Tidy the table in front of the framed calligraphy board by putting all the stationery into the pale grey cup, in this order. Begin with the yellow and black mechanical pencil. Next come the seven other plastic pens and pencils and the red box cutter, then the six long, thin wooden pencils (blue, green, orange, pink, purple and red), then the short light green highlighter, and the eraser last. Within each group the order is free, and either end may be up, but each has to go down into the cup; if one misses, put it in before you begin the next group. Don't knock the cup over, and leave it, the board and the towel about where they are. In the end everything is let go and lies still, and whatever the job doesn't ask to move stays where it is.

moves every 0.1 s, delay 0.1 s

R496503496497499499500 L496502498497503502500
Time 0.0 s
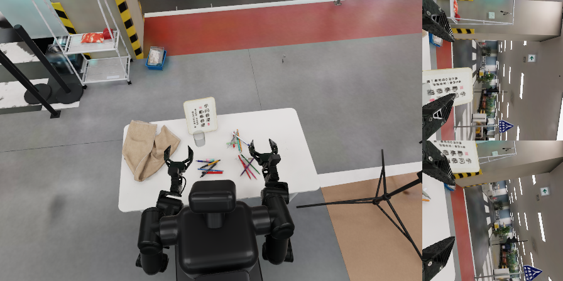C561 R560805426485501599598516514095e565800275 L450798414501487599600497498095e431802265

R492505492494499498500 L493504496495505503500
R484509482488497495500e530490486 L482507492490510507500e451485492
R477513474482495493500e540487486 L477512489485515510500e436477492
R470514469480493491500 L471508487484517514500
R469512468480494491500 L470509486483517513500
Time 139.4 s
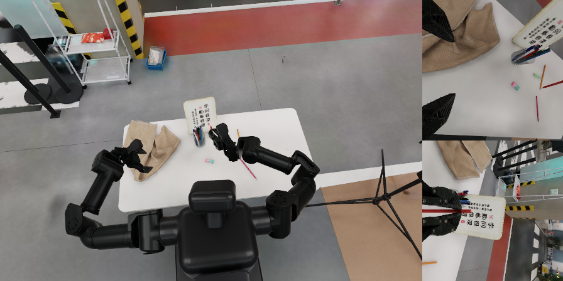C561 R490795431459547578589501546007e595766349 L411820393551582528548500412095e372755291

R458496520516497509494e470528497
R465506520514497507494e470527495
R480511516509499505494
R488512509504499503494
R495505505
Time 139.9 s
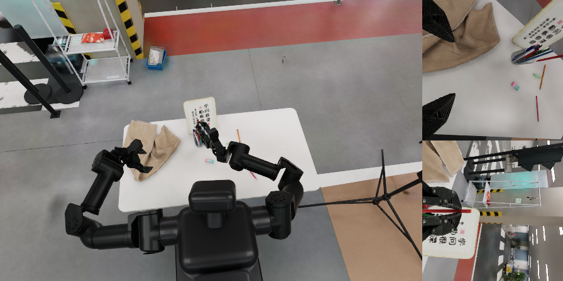C561 R473794441451518585587499550007e583777348 L411820393551582528548500412095e372755291

R498501502
R499497501
R499497501
R499498501
hold
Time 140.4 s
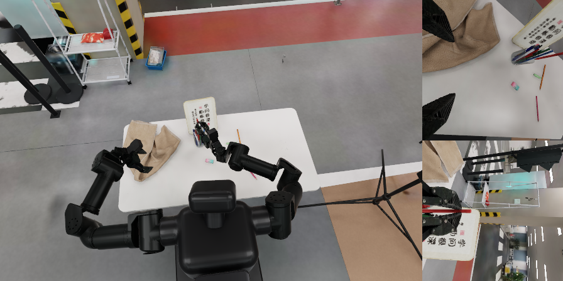C561 R473795441451518585587499550007e582778348 L411820393551582528548500412095e372755291

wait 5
R501504499500500500506
R502508498
R502520496
R503529495
R503535495
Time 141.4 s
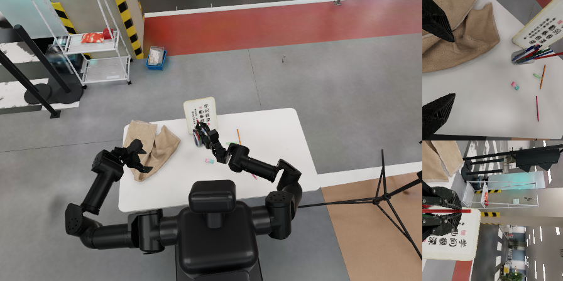C561 R473798441451517585587500550007e582779346 L411820393551582528548500412095e372755291

R503536495498500499500
R501536498496500498500
R498535501496500497500
R495525505494500497500
R494518507492500496500e487501505
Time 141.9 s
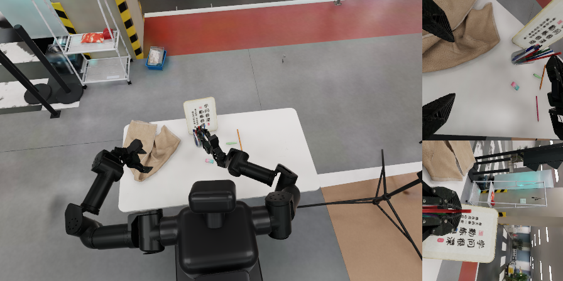C561 R473817441451524584587500550007e579783344 L411820393551582528548500412095e372755291

R495506508494500497500e490499505
R497501507496501498500
R498501503
hold
hold
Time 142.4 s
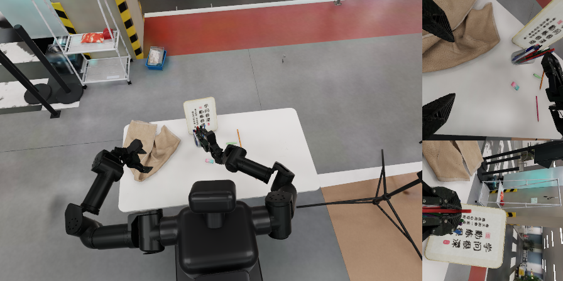C561 R472818443453531582587500550007e576783346 L411820393551582528548500412095e372755291

hold
hold
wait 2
R501500500500500500525
R501500499500500500525
R503496495500500500520
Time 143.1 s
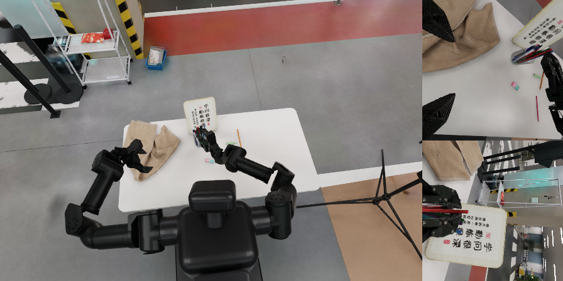C561 R472818444453531583587500550024e577782346 L411820393551582528548500412095e372755291

R505492491500500500508
R510484482
R515477474
R527483470492499495500
R538492470483498489500
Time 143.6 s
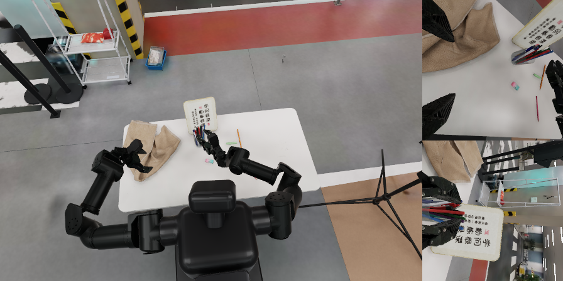C561 R477813435454535581587500550031e584780344 L411820393551582528548500412095e372755291

R545491478483498488500
R546493482484499488500
R548501483483499487500e518479504
R547501484483499488500e513480505
R548504486482500489500
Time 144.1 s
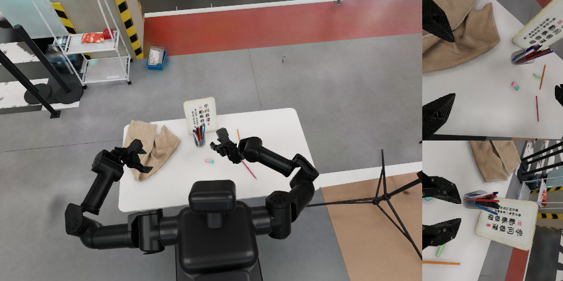C561 R501815419464573558585499553031e596767348 L411820393551582528548500412095e372755291

R549507487482500488500
R549509487482500487500
R548511486482500487500
R548515486482500487500
R547517486481499487500
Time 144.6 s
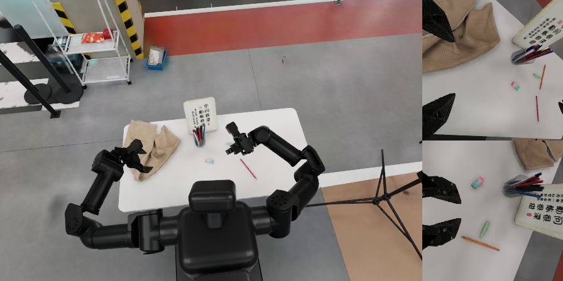C561 R523821410480593531584499555031e598758352 L411820393551582528548500412095e372755291

R545522486481499487500
R542524487482500487500
R532527489484500488500
R523528493486500490500
R510521495490500494500e478491515
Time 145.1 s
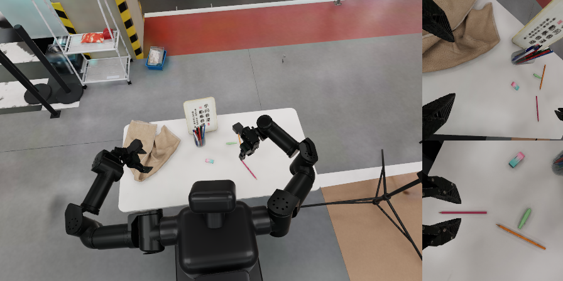C561 R543833403501600499582500557031e592752359 L411820393551582528548500412095e372755291

R503514498494500496500e484489512
R502505503498500497500
R501502501
hold
hold
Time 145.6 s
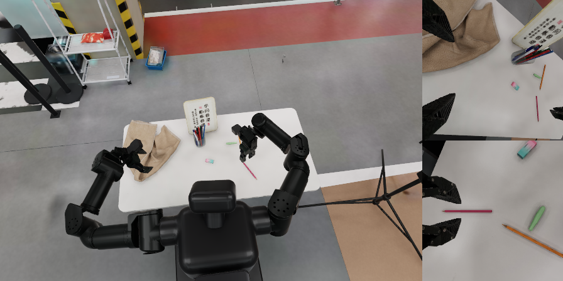C561 R544838402506599491582500557031e585750364 L411820393551582528548500412095e372755291

hold
R500506500500500500488
R500512500500500500488
R500525499500500501490
R499535499e495510499
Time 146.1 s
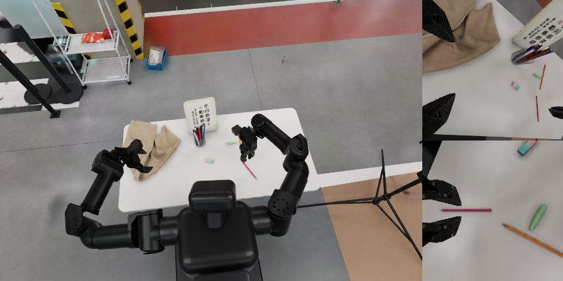C561 R545843403507599492582499557021e584752363 L411820393551582528548500412095e372755291

R498537496e494506500
R500533498
R499524499
R499518497
R499511499e497495503
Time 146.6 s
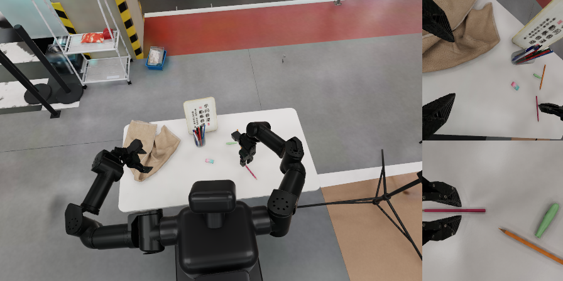C561 R545856402506599491582500557019e582756363 L411820393551582528548500412095e372755291

R500507499e498491504
R503502501
hold
hold
hold
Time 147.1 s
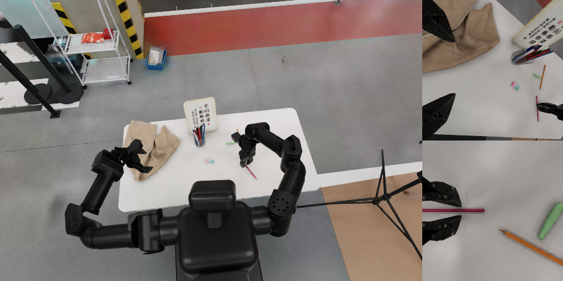C561 R545859402506599491582500557019e581754364 L411820393551582528548500412095e372755291

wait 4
R500500500500500500481
R500500500500500500481
R500500501500500500487
R501501500500500499495
R501501500500500499495e499493503
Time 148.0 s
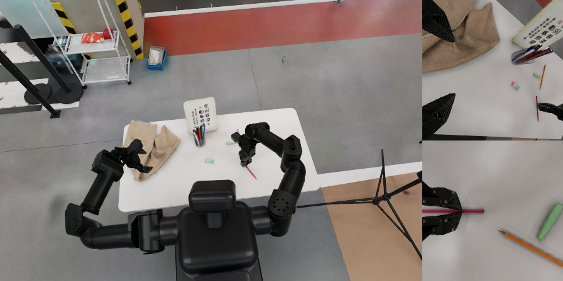C561 R544859402506599491582500557005e581754364 L411820393551582528548500412095e372755291

R500500500500500500495e499493503
hold
hold
R501495500
R501489500
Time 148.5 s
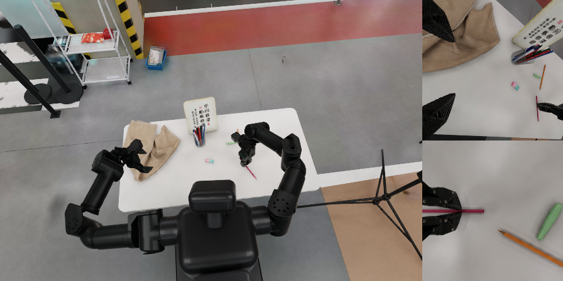C561 R544858401506599491582500557005e583751364 L411820393551582528548500412095e372755291

R499473501502500501495
R497461502504500503495
R488454508512500507495
R479453512518501511495e544479481
R470456512519501513495e539485480
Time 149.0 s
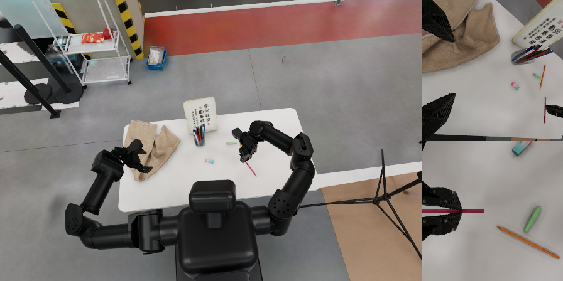C561 R539841404497600506583499556005e593747360 L411820393551582528548500412095e372755291

R468459513519500512495
R462463513518500513495
R461466513518500513495
R459468513519501512495
R458470512518500512495
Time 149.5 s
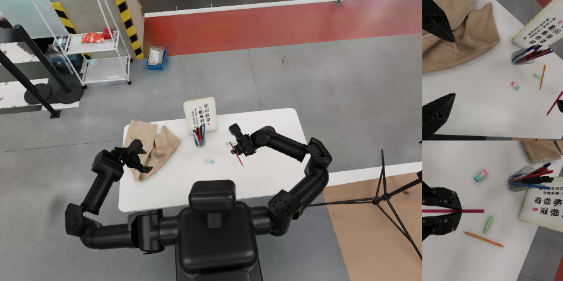C561 R523823413479590538584497554005e604744353 L411820393551582528548500412095e372755291

R456472512517500513495
R456473514517500513495
R455475513518500512495
R454477513518500512495e488526500
R452481514517499513495e483530501
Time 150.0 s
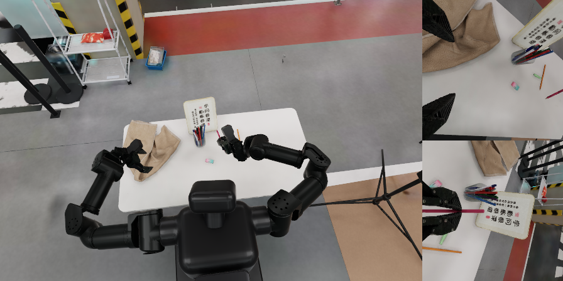C561 R500806424462562569586496551006e602752351 L411820393551582528548500412095e372755291

R452483516516499513495
R453489518516500512495
R452494521517500512495
R459506519513499511495
R468514518511499509495
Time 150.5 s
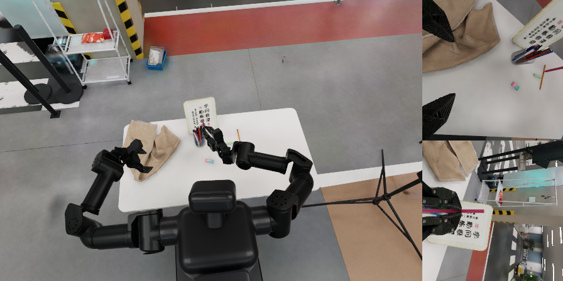C561 R478798436452527584587499550006e591766352 L411820393551582528548500412095e372755291

R482515513507500505495
R488515506503499503495
R494506503e493509496
R497504499e497506497
R498500498
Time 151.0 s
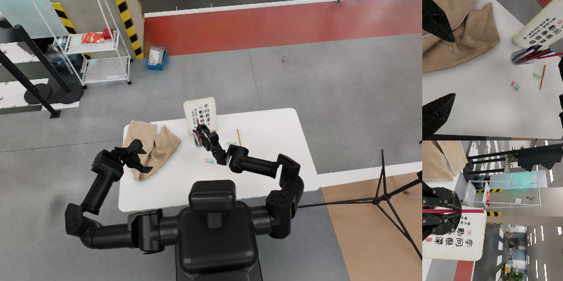C561 R474803441452518586587500549006e583773352 L411820393551582528548500412095e372755291

R497499498
R496499498
R496499498
R497499498
hold
hold
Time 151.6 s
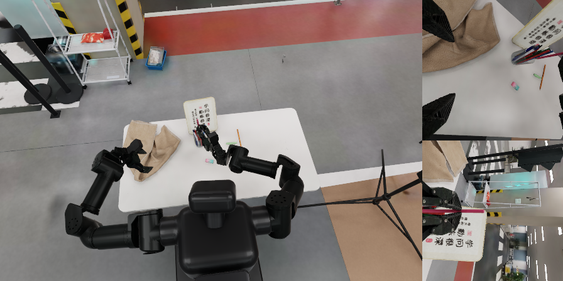C561 R473803441451518585587500550006e583774351 L411820393551582528548500412095e372755291

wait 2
R500504499500500500506
R501509499
R502520498
R503528497499501499500
R504534496498501498500
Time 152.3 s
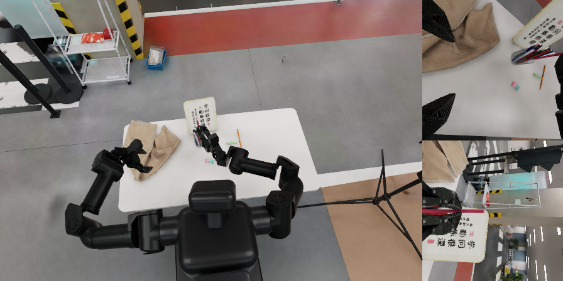C561 R473807440451517585587500550006e582775350 L411820393551582528548500412095e372755291

R504533497
R502534499497500498500
R500535501496500498500
R498526505495500497500e490507498
R497520507493501495500e491502502
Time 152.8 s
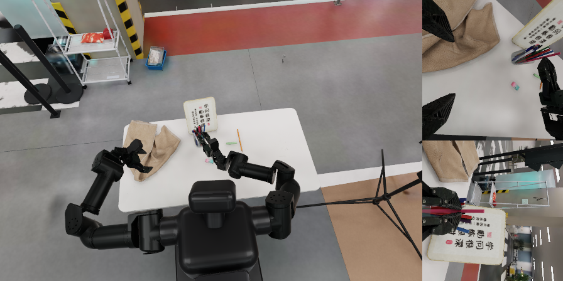C561 R473824440451524584586500551006e578779348 L411820393551582528548500412095e372755291

R498508508494501496500
R498502507496500497500
R500500505
R500499502
hold
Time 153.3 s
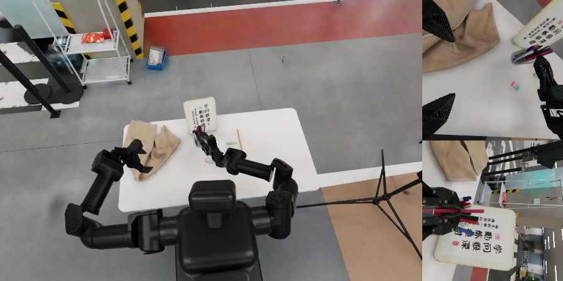C561 R472826442452532582586499550006e576779350 L411820393551582528548500412095e372755291

hold
hold
hold
hold
hold
R501501501500501500527
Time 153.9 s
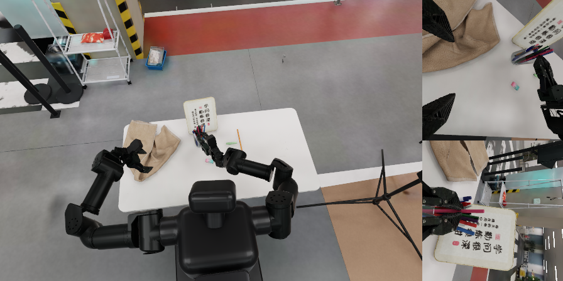C561 R472826442452532582586499550006e576779350 L411820393551582528548500412095e372755291

R501500500500501500527
R503496495500500500521
R505492491500500500508
R512484481499500500500
R517477472498501500500
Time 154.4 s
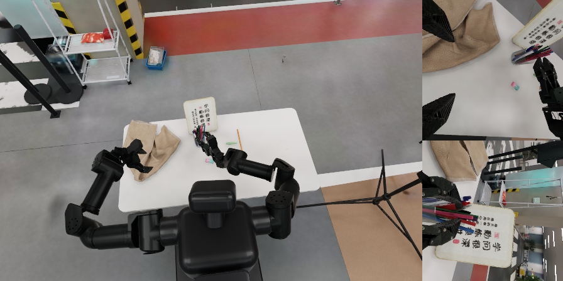C561 R474824439453532582587499550031e579777349 L411820393551582528548500412095e372755291

R535481482490504497500
R549490493482506494500
R557489510481508493500
R556493515481508493500e519477504
R557498518482508492500e511480506
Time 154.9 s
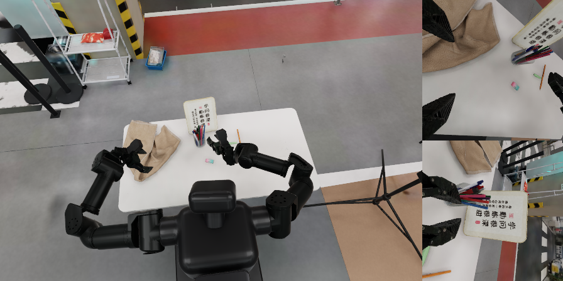C561 R497820434466561571591505540031e594766350 L411820393551582528548500412095e372755291

R558502520481509493500
R557505521481509492500
R557507522481509492500
R553513521480509492500
R551518521480510492500
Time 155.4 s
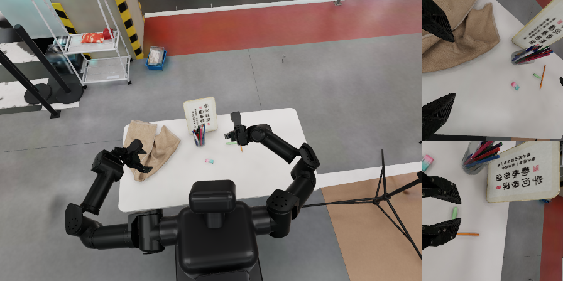C561 R523825440483585549596504527031e593757356 L411820393551582528548500412095e372755291

R537524516483508493500e465490523
R526527512486507495500
R510522505490504497500
R504514503494503497500
R500506501497501499500
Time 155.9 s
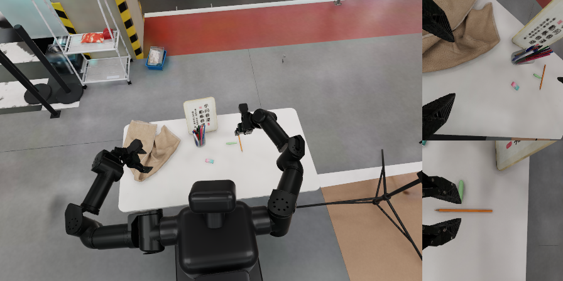C561 R537837445496596527599500515031e579752365 L411820393551582528548500412095e372755291

R500502501
hold
hold
hold
hold
R500506500500500499485
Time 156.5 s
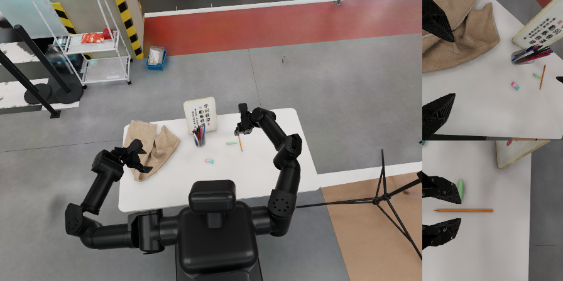C561 R537838446496597525599500515031e575751367 L411820393551582528548500412095e372755291

R500512500500500500485
R499526501500500500488
R501537501500500500495
R499539499
R501536499
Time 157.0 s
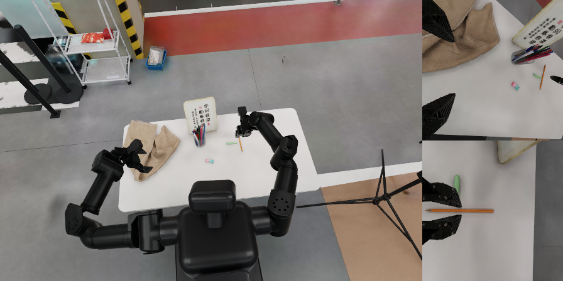C561 R537850447496597526599501515017e571754367 L411820393551582528548500412095e372755291

R500526500
R500518499
R500510500
R500507500
R500504500
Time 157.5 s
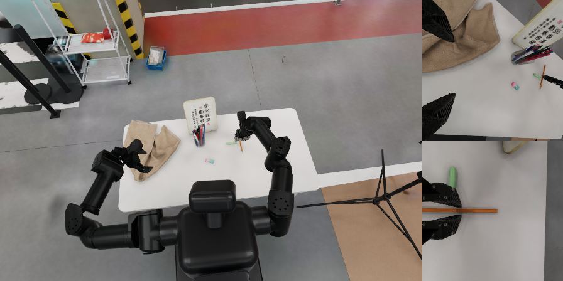C561 R537858447496597525599500515016e565756367 L411820393551582528548500412095e372755291

hold
hold
hold
R500501500500501500484
R499501500500500500483
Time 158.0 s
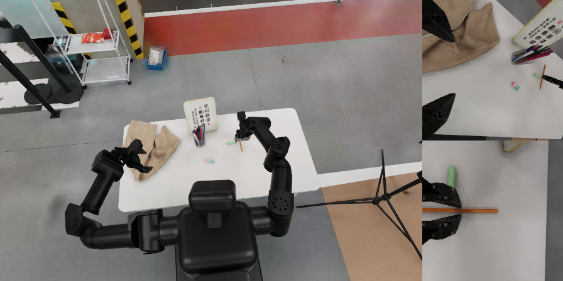C561 R537859447496597525599500515011e564757367 L411820393551582528548500412095e372755291

R499501500500500500489
R500501499500500499495
R500501499500500499495
R500501499500500500495
hold
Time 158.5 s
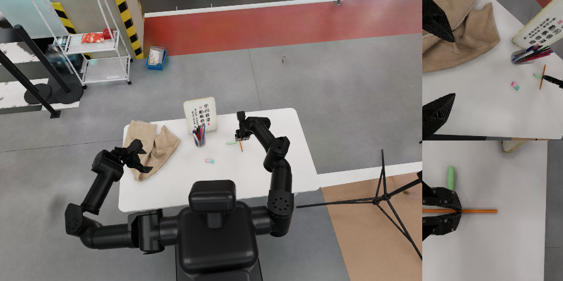C561 R537859447496597526599500515006e564757367 L411820393551582528548500412095e372755291

hold
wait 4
R500495499
R500490499
R499473500502499501495
R498460502505499502495
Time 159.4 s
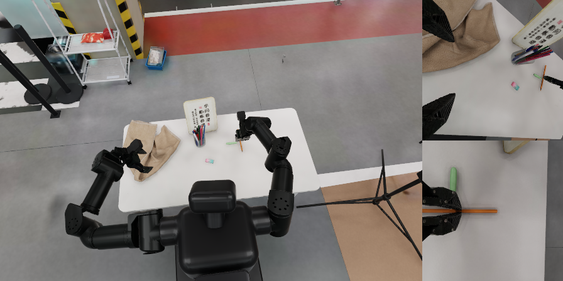C561 R537856446497597525599500515006e568757366 L411820393551582528548500412095e372755291

R489453501513497505495
R480454497520495507495
R470458490521494508495
R468462488521494508495
R462465488522494508495e525518472
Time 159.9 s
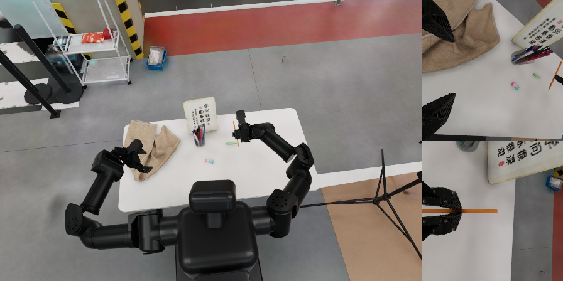C561 R527834446485585551598504522006e591760356 L411820393551582528548500412095e372755291

R462467487521494507495e517520475
R457470485520494508495
R457470487521494508495
R455474486521494508495
R454476487520494508495
